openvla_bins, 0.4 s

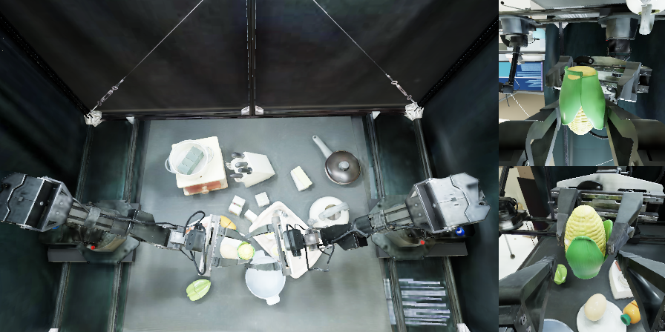R -6 226 839, -98 18 -3, -18 -93 33, 62. L -7 218 814, 99 16 -4, 17 -93 34, 39. Camera 1062, -1 -34 -94

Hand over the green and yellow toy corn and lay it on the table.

157 123 129 128 128 128 255 84 133 131 136 88 150 89
